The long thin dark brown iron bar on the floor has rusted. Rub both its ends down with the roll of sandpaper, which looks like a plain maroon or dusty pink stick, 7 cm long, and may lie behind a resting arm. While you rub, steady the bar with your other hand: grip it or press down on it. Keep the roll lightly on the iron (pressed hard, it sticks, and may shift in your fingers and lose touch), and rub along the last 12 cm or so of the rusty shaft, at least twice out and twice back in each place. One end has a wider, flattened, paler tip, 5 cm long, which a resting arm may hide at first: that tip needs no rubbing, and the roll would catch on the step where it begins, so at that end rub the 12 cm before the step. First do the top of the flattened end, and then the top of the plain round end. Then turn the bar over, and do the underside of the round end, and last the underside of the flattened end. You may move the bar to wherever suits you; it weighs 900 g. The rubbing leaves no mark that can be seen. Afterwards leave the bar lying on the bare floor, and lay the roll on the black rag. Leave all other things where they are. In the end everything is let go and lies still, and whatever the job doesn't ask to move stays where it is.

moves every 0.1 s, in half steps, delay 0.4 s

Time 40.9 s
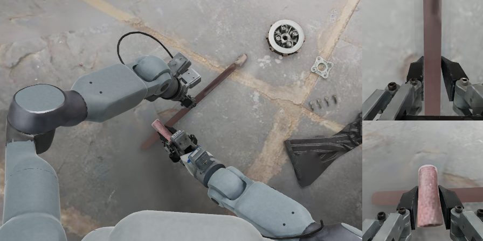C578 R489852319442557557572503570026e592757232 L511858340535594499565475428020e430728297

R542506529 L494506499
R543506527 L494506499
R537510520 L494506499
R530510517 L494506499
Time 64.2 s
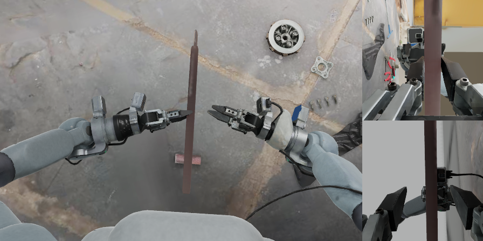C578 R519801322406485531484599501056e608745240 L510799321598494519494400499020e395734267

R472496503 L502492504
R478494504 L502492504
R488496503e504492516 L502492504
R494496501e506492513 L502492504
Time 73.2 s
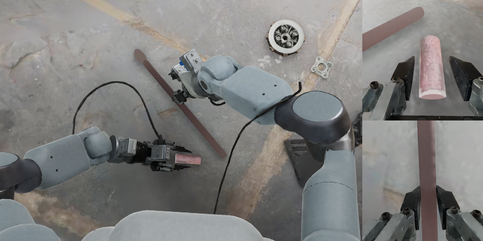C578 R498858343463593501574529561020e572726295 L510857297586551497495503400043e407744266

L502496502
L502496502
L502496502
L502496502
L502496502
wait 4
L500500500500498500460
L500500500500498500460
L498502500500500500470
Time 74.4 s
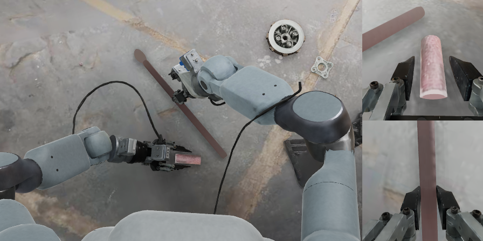C578 R498858343463593501574529561020e572726295 L510857297586551497495503400043e407744266

L496502502500500502475
L496502502500500502475
L498502502500500500475
L498472504500498500490
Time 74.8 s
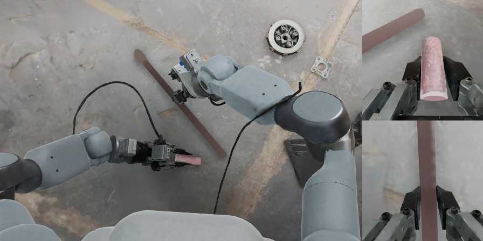C578 R498858343463593501574529561020e572726295 L510857297586551497495503400026e407744266

L501444506
L517444528498476504490
L534462546497454508490
L542476535495448509490
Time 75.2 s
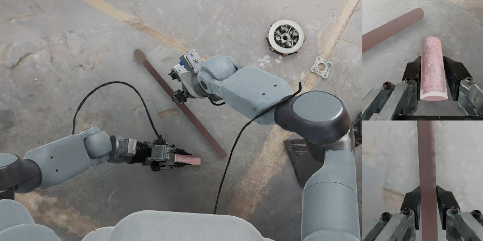C578 R498858343463593501574529561020e572726295 L510856297586551497495502400026e406743266

L542486535495446511490
Re497488508 L541488544495444511490e515534452
Re495486511 L543486543495444509490e533546450
R504502502 L538492532497456506490
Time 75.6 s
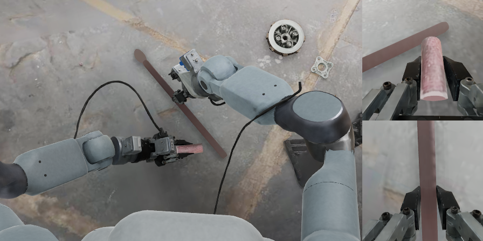C578 R498858343463593501574529561020e572726295 L512849305581557516518502402026e399740262

L529500521496470504490
L511512511498484502490
L504518502
L494518501
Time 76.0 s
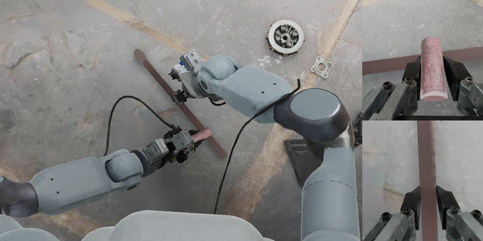C578 R498858343463593501574529561020e571725296 L520848316562564546558503418026e403746254

L496510500
hold
hold
hold
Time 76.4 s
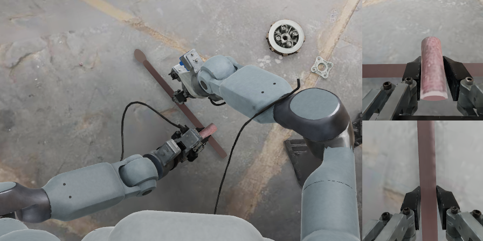C578 R498858343463593501574529561020e571725296 L521849317558565549563502423026e407750252

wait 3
L499508494
L499518492498500502490
L499522490
L505516487
L506512483
L509510477
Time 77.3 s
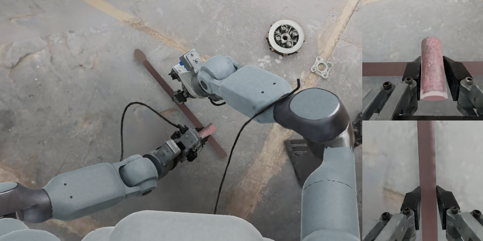C578 R498858343463593501574529561020e571725296 L521851317558565550564503423026e407750252

L513510472
L516508466
L518508462
L518506464
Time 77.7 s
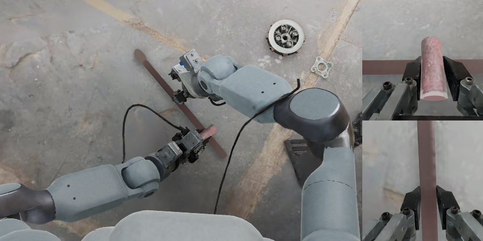C578 R498858343463593501574529561020e571725296 L522852317557565550564503423026e409751252

L516506466
L518504466
L516502468
L516502468
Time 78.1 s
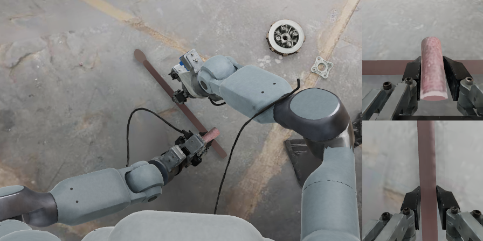C578 R498858343463593501574529561020e571725296 L524852314557565551564504424026e410752251

L513504474
L513508476
L513506476
L511510475
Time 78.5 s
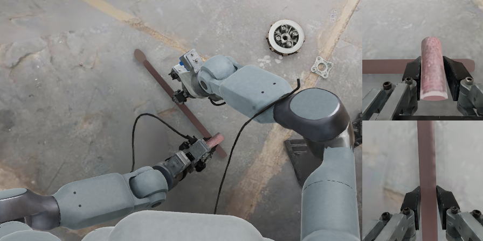C578 R498858343463593501574529561020e571725296 L527852310557565550564503423026e411753249

L511510475
L515508470
L515508470e508508481
L514508468e508508481
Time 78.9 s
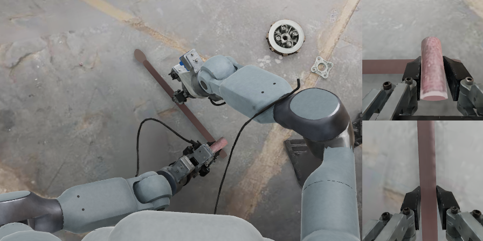C578 R498858343463593501574529561020e571725296 L530852307557565550564503423026e412754248

L514506468
L512506468
L514506468
L514506468
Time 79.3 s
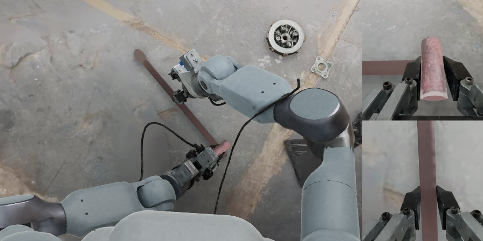C578 R498858343463593501574529561020e571725296 L532852305557565551564504423026e414755247

L506506481
L493506495
L486506504
L486508504
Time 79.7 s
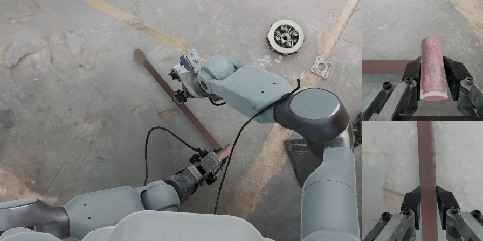C578 R498858343463593501574529561020e571725296 L535852302557565550564503423026e415756245

L483508510
L478508515
L472510521
L469510526
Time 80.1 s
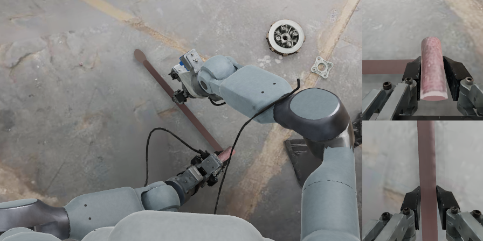C578 R498858343463593501574529561020e571725296 L535852301558565549563502423026e415756245

L467510530
L465508530
L465508530
L467510528
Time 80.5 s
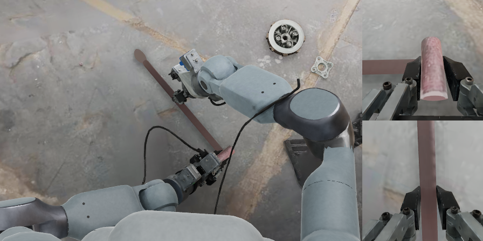C578 R498858343463593501574529561020e571725296 L535852301559565548562501422026e414756246

L469510528
L467510528
L463508530
L465512528
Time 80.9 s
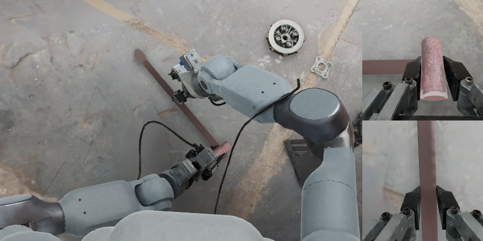C578 R498858343463593501574529561020e571725296 L532852305559565548563501422026e413755247

L465510528
L465508530
L461508533e490496497
L465512530e492496497
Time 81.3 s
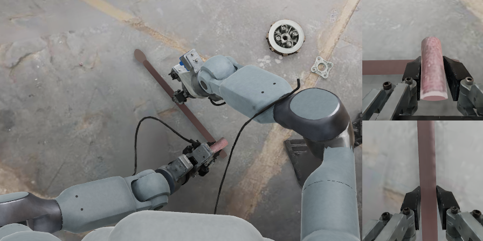C578 R498858343463593501574529561020e571725296 L530852308559565548562501422026e411754248

L468514524
L468514522
L465512526
L461510531501496506490
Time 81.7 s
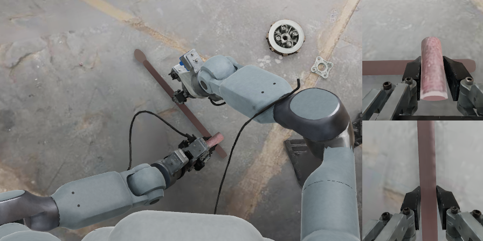C578 R498858343463593501574529561020e571725296 L527852312559565548563502422026e410753248

L457510533501496506490
L461512531
L461516529
L459518529
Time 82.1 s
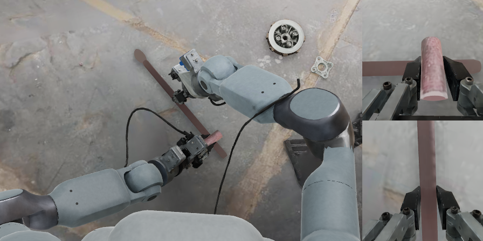C578 R498858343463593501574529561020e571725296 L525852313560564548562501422026e410753249

L455518533501496506490
L452516536501496506490
L450512538501494508490
L452510536501494508490
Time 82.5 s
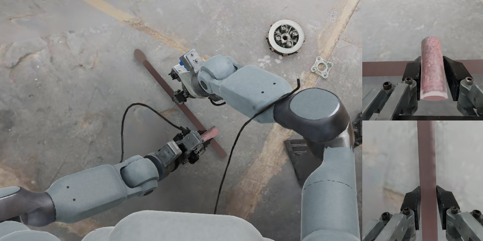C578 R498858343463593501574529561020e571725296 L523852316560564547562500421026e409752250

L455508533501496506490
L457508531501496506490
L472506517501496506490
L486508502
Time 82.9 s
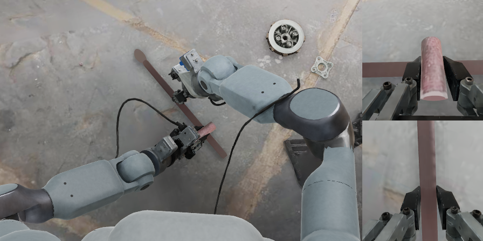C578 R498858343463593501574529561020e571725296 L521852319560564548562500421026e408751251

L493508495
L495508493
L501508488
L506508481
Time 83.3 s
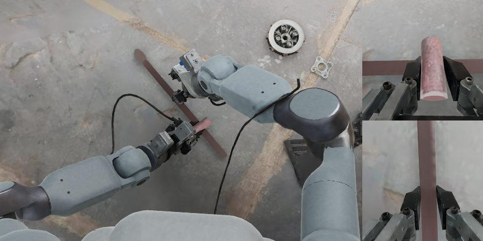C578 R498858343463593501574529561020e571725296 L517852322559565549563502422026e407750252

L509508475
L515506470e506508481
L518506466e506510481
L518508466
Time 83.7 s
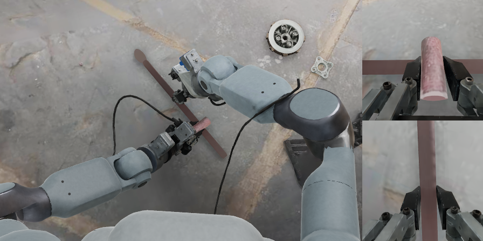C578 R498858343463593501574529561020e571725296 L517852323557565550564503423026e407750251

L516508468
L516506468
L518506466
L516504468
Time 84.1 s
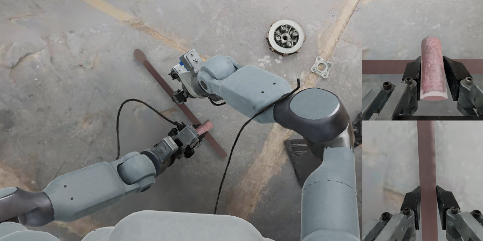C578 R498858343463593501574529561020e571725296 L519852320557565551564504423026e408752249

L515506470
L517506470
L517508470
L516508468
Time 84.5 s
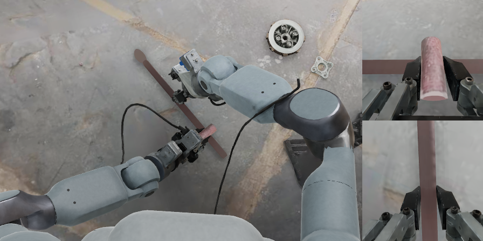C578 R498858343463593501574529561020e571725296 L522852317557565550564504423026e409753248

L514510468
L514510468
L516508466
L516510466
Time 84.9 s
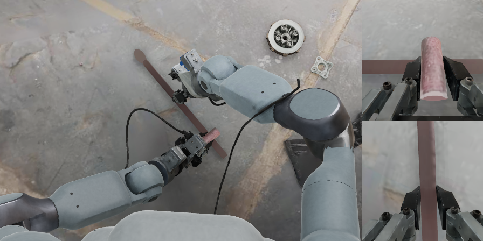C578 R498858343463593501574529561020e571725296 L524852314557565551564504423026e410753246

L518510464
L518508464
L516506462e506506483
L518506462
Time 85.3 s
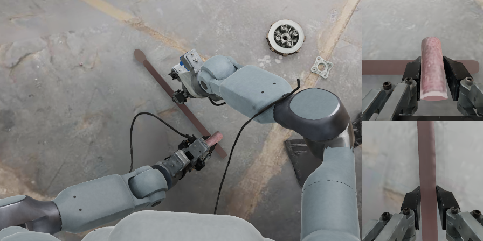C578 R498858343463593501574529561020e571725296 L527852312557565551564504424026e412754245

L516504466
L515502474
L517502472
L515506472
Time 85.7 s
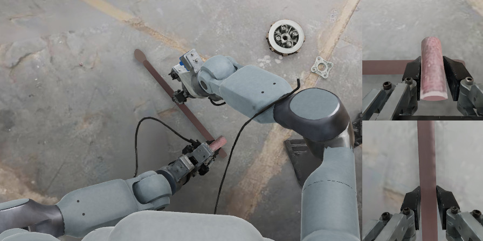C578 R498858343463593501574529561020e571725296 L530852308557565551564504423026e413755244

L513506474
L511510477
L511510477
L511512475
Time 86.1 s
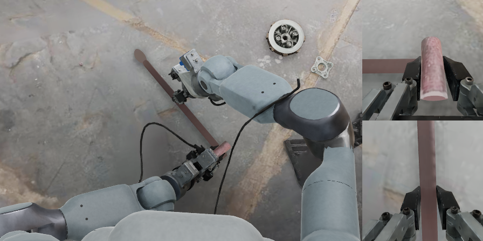C578 R498858343463593501574529561020e571725296 L532852304557565550564503423026e414756242

L502512484
L491512493
L486512500
L486512502
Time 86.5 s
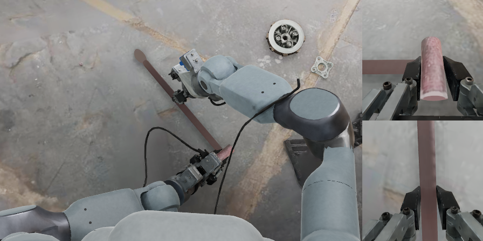C578 R498858343463593501574529561020e571725296 L535852302557565550564503423026e416757241

L481512506
L475510513
L472510517
L467510524
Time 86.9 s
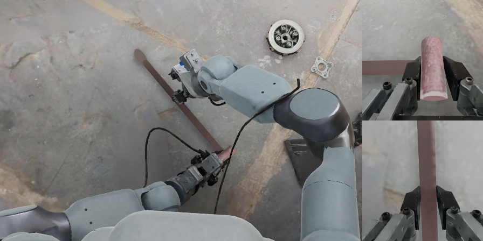C578 R498858343463593501574529561020e571725296 L536852301558565550563503423026e416757241

L465510528
L463510530
L465510528
L465508528
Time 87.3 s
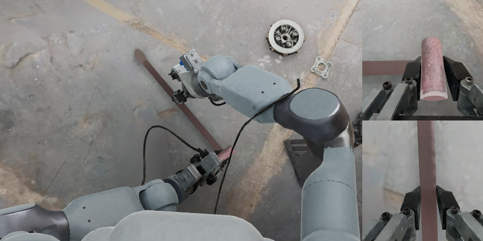C578 R498858343463593501574529561020e571725296 L535852302559565548562501422026e415757242

L465512528
L465512528
L465510528
L461508533e490496497
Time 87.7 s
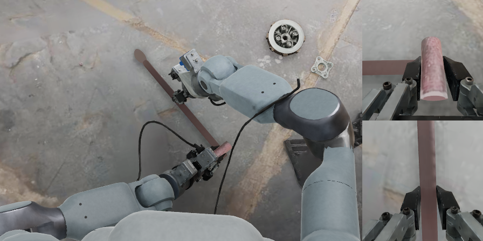C578 R498858343463593501574529561020e571725296 L532852305559565548563501422026e414756243

L461510531e490496497
L467510526
L472512519
L467512524
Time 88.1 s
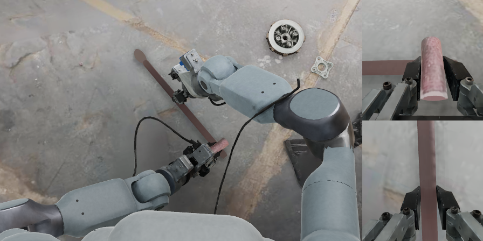C578 R498858343463593501574529561020e571725296 L530852308559565548562501422026e412755244

L463512530
L459508533
L461508531
L463508530
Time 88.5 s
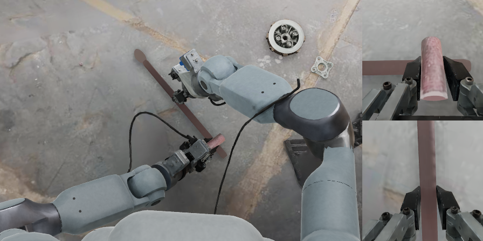C578 R498858343463593501574529561020e571725296 L528852310559565548562501422026e411754244

L467510528
L465514526
L465512526
L461510531
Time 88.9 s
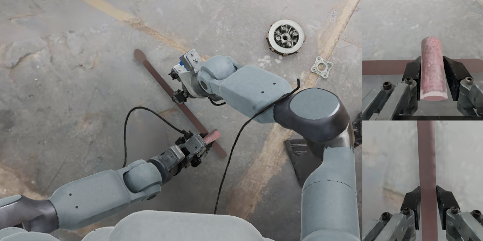C578 R498858343463593501574529561020e571725296 L524852314559565548563501422026e410754245

L458510535501496506490
L459514531
L461516527
L459516529
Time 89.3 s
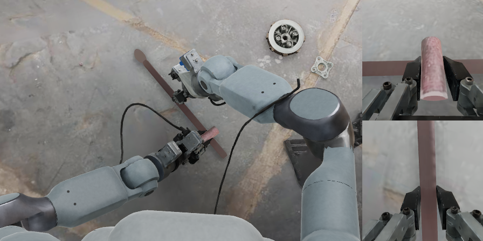C578 R498858343463593501574529561020e571725296 L523852316560565548562501422026e409753246

L455514533501496506490
L452512536501496506490
L464512522501496506490
L479512506501496506490
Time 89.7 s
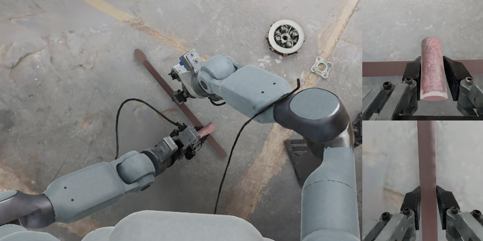C578 R498858343463593501574529561020e571725296 L521852319560564548562500421026e409752247

L487512495501496506490
L489512493499498506490
L495512489
L500512482e504506483
